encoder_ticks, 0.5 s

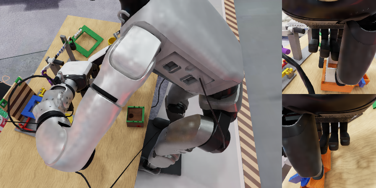R joints -22 -55 31 -10 -15 -3 -21, 165 -9 210, -17 77 -61, 98 22 0, 85, tips 9 62 196, -10 205 193, -14 79 131, -32 79 122, -51 87 115. L joints -74 70 -53 -7 38 -34 1, 171 21 260, -49 -6 -87, -5 100 -4, 64, tips -51 -72 188, -71 -192 183, -50 -79 119, -66 -78 108, -83 -83 96. Camera -54 359 879, 8 -48 -87, -99 -17 0
1794,1421,2399,1929,1876,2014,1812,85,9,62,196,-10,205,193,-14,79,131,-32,79,122,-51,87,115,1210,2840,1444,1968,2481,1664,2058,64,-51,-72,188,-71,-192,183,-50,-79,119,-66,-78,108,-83,-83,96

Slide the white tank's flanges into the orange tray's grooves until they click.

1797,1417,2397,1926,1878,2013,1811,37,9,62,196,-10,204,194,-14,79,131,-32,79,122,-51,87,115,1211,2840,1443,1959,2483,1672,2060,94,-47,-64,183,-70,-209,178,-50,-79,119,-66,-78,108,-83,-83,96
